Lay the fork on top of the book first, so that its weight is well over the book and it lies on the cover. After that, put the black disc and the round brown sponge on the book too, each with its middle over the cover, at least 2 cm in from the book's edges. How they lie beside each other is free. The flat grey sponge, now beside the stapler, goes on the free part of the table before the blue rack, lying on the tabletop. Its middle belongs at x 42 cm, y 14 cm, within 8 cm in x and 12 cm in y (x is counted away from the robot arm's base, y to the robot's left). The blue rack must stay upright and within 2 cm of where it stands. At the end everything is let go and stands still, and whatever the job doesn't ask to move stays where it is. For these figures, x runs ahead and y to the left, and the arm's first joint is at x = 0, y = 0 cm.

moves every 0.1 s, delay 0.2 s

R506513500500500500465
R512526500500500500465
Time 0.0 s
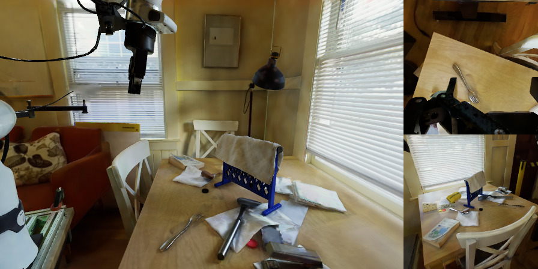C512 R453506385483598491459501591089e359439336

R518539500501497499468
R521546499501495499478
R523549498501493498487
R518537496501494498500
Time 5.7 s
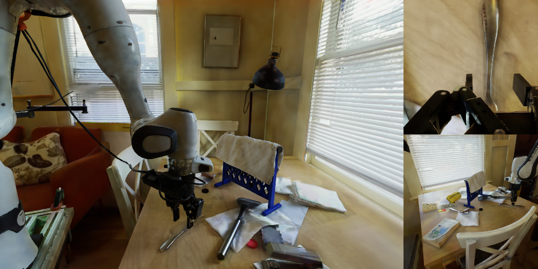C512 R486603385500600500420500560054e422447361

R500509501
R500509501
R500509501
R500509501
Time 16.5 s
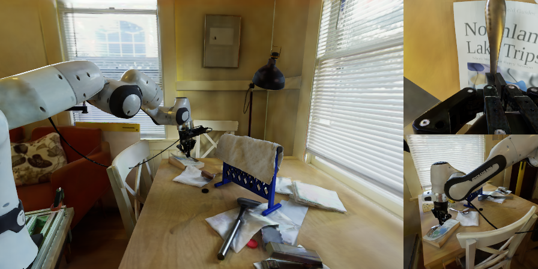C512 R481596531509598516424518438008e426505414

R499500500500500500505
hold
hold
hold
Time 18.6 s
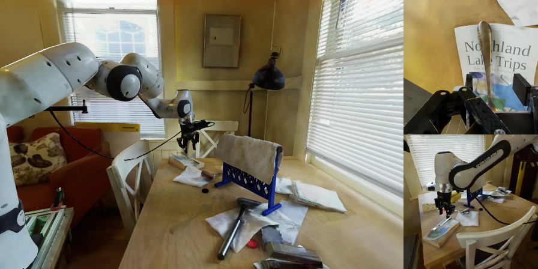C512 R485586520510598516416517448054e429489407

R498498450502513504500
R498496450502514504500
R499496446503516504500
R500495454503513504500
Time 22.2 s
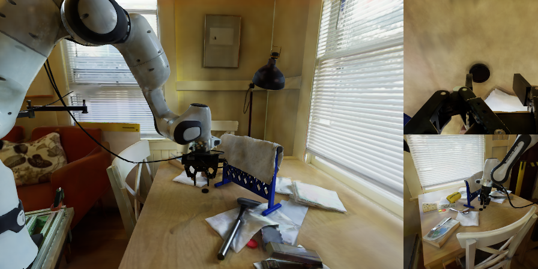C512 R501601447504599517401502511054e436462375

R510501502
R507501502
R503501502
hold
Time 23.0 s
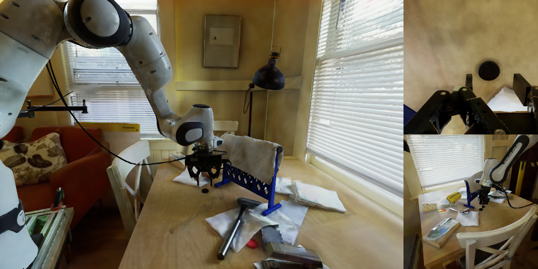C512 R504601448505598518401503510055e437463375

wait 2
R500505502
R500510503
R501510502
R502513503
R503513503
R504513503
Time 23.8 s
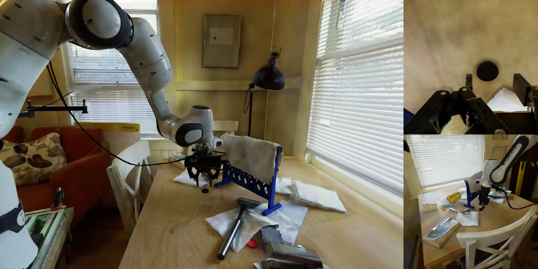C512 R503603449505598519401503510055e437464376

R504511502
R504511502
R504511501
R504511501
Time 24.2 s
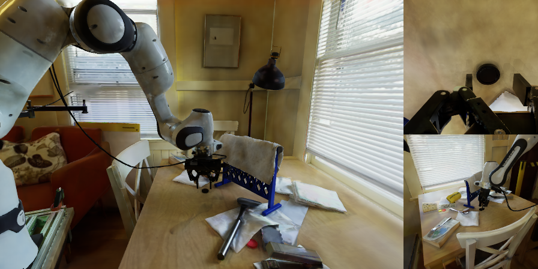C512 R504606449505598519401503510055e439466377

R504509501
R504507501
R504504500
R503503500
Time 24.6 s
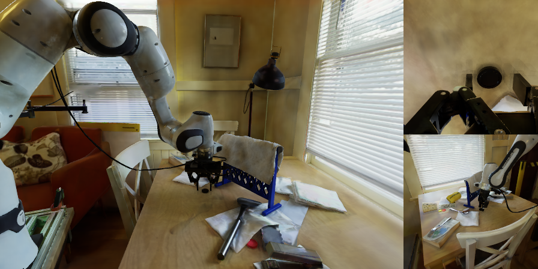C512 R504608450504598519401503510055e440467378

R503502499
R503502499
R502502499
R502502500
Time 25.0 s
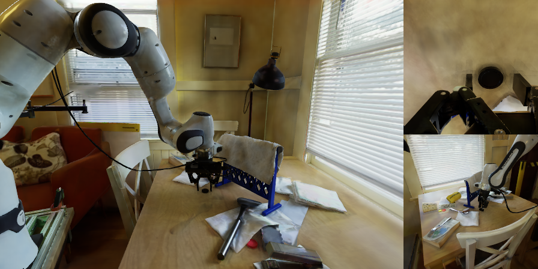C512 R504608450505598519401503510055e440468378

hold
hold
hold
hold
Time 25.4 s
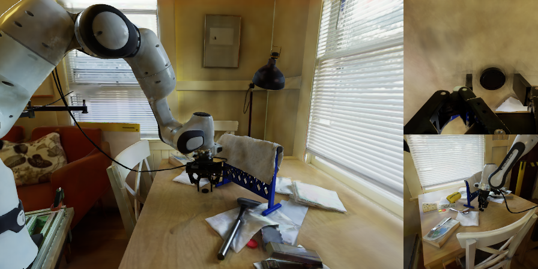C512 R505609450505598518401503510055e440468378

hold
hold
R499499500500500500460
R499499500500500500460
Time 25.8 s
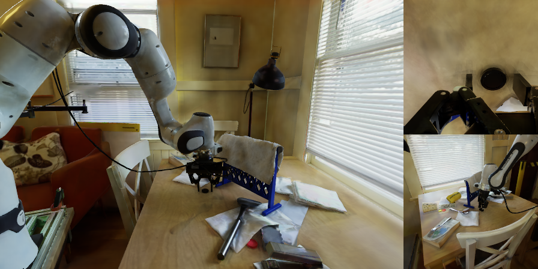C512 R505609450505598518401503510055e440468378

R499499500500500500460
R499499500500500500460
R499500499500500500468
R499500499500500500471
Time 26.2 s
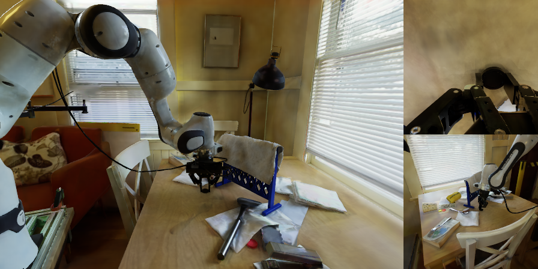C512 R505608450505598518401504510030e440468378

R499500499500500500471
R499500499500500500471
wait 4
R493487497
R487473495
R477456496
R469441498
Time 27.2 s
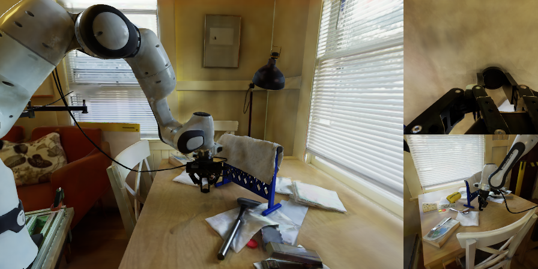C512 R505608450506598518401504510030e438466378

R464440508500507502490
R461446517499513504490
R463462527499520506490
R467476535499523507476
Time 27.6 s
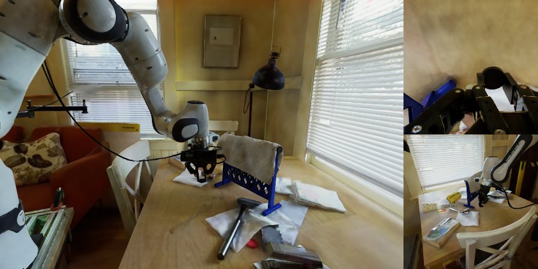C512 R499593454508598519401505515025e432459377

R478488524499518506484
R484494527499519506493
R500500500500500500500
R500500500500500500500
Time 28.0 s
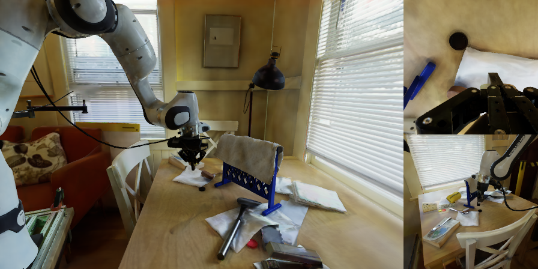C512 R490588463508598518406501534000e425456379

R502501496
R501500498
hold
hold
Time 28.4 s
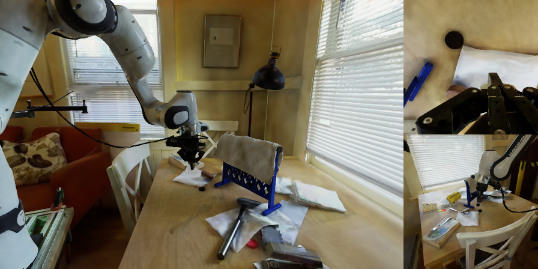C512 R490588463508598518406502535000e425456380

hold
R504507492499496501540
R508515484497492502540
R514523475495488503540
R517529469494485504540
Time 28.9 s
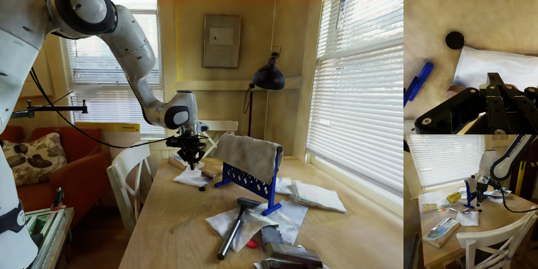C512 R491589462508598517405502532012e426456380

R518532472493484504532
R518530480493484504523
R515525490494486504514
R513522499495490503506
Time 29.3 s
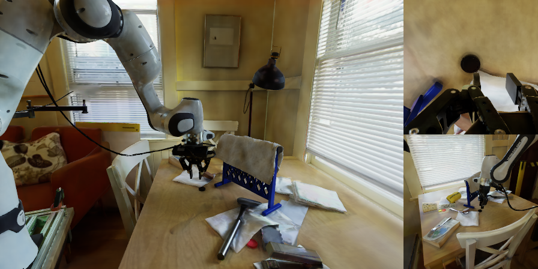C512 R495598452504599513402502518047e430459379

R511519504497494503500
R510516506498496502500
R509514505498497502500
R509511504498498502500
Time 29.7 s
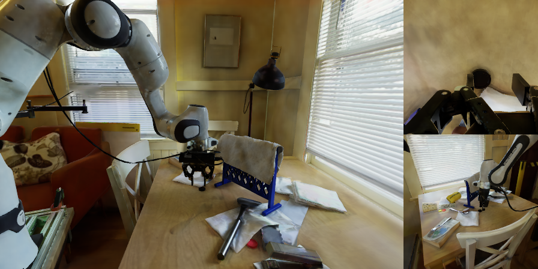C512 R498604451502599510401501511052e434464380

R509509504498498502500
R509509504
R508509503
R508509503
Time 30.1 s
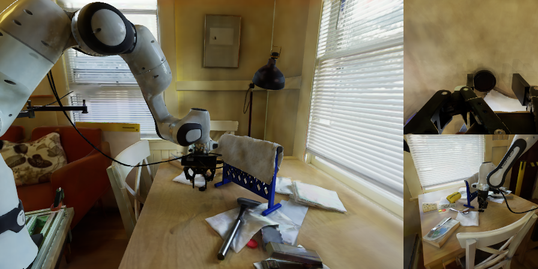C512 R499607452501599510401500510052e436467382

R507507502
R506505501
R505503500
R505501500
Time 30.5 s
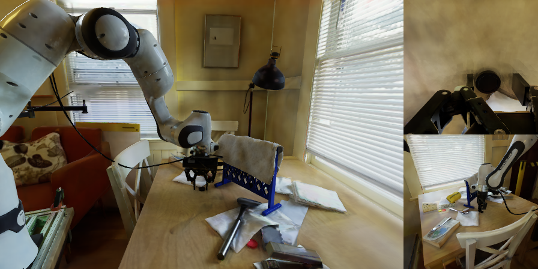C512 R500609453501599510401500510052e438468382

R505500500
R505500500
R504501500
R502501500
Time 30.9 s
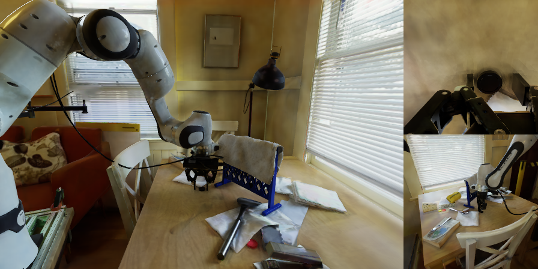C512 R500609453501600509400500510052e438469383

hold
hold
R498500502
R498499501
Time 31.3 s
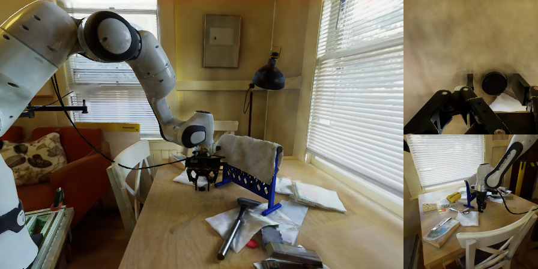C512 R502609453500600508400499509052e439470383

hold
hold
hold
hold
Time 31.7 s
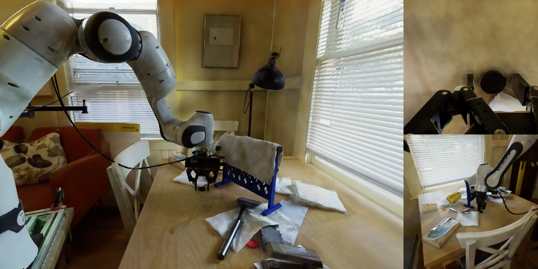C512 R501609453500600509400499509052e439470383

R499499499500500499460
R499500499500500499460
R499500499500500500460
R498500499500501500461
R498501499500501500470
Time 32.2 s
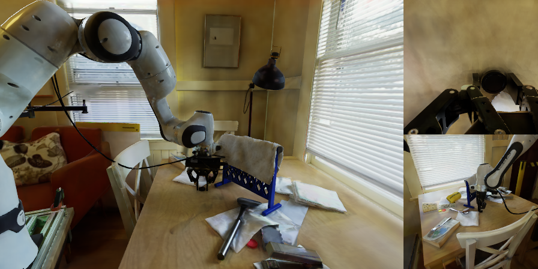C512 R502609453500600509400499509031e439470382

R498501499500501500471
R498501499500501500471
R498501499
R498501499
R498501499
R498501499
R498501499
R498501499
R498501499
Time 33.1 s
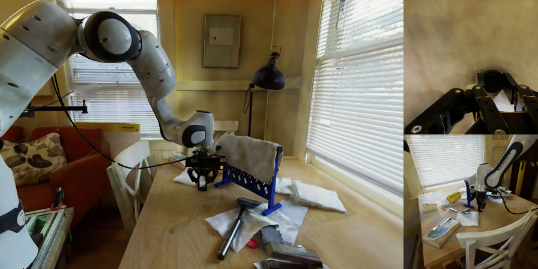C512 R502609453500600509400499509030e439470382

R498501499
R498501499
hold
hold
hold
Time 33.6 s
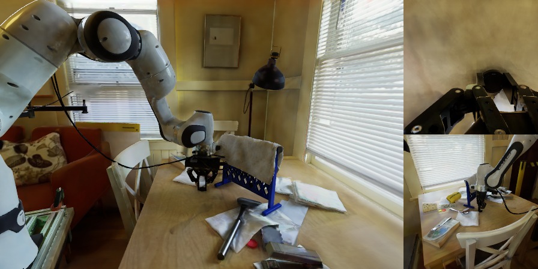C512 R501609453500600509400499510030e439470382

hold
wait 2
R495488499
R489475496
R482458498500501500490
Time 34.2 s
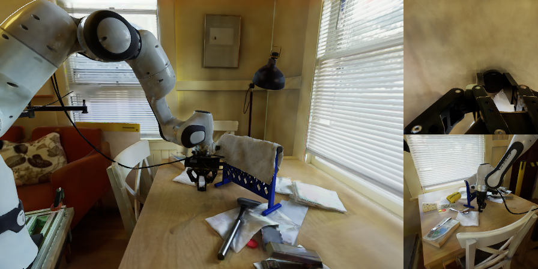C512 R501609453500600509400499510030e438468382

R477442501501503500490
R476439513501510500490
R474443521500517501490
R477457531500522502490
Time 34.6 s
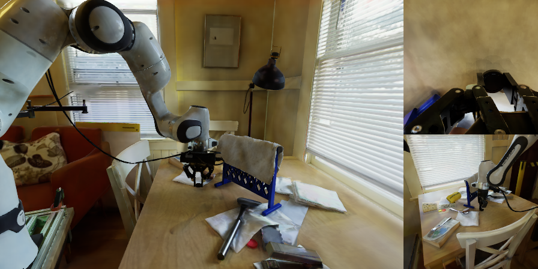C512 R495600453500600509401499513030e433463381

R480470539500524502490
R486481542500526502490
R492487546500527502490
R496489549501527502490
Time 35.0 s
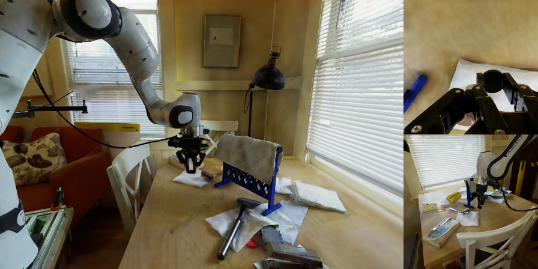C512 R486591463501600510407497536030e426458382

R499491552501527502490
R500494554501527503490
R500495555501527503490
R499495556501527503490
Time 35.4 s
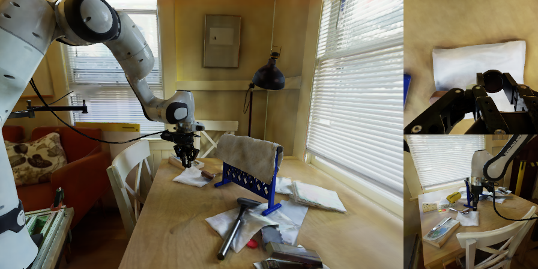C512 R482588476502599511421495560030e423460388

R499495557501527502490
R499495557500527502490
R498495557500527502490
R498495558500527503490
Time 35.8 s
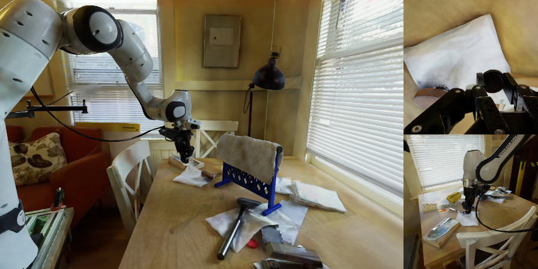C512 R478588490503599512441492580030e421464395

R498495558501527503490
R499495558501527502490
R499496557501527502490
R497497558500525502490
